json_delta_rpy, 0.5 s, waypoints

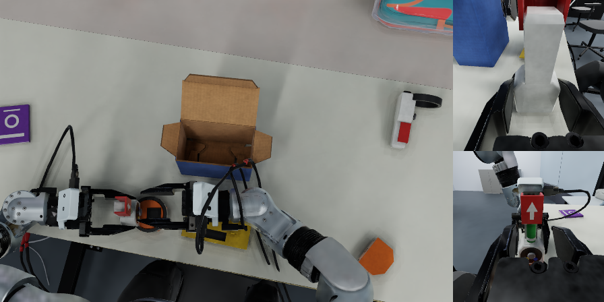R 187 126 101, -28 96 0, 96 28 -1, 38. L 174 163 42, 28 -94 -19, -96 -29 0, 42. Camera 115 -26 899, 24 7 -97, 28 -96 0

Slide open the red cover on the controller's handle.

{"right": {"position": {"x": 1.6, "y": -7.3, "z": -16.9}, "rotation": {"roll": 0.0, "pitch": -0.3, "yaw": 0.2}}, "left": {"grip": 0.35}}
